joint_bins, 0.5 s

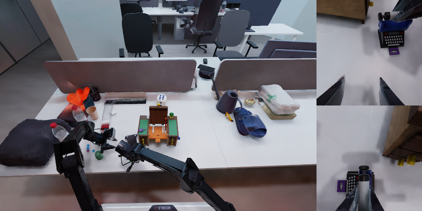R joints 62 139 124 -53 26 45, 321 160 68, 52 11 -84, 22 -98 1, 14. L joints 17 118 89 -70 44 106, 374 291 68, 6 -71 -70, -99 -10 3, 49. Camera -57 29 865, 69 -2 -72, -2 -100 1

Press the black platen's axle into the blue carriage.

128 127 117 139 128 128 0 128 128 128 128 128 128 140
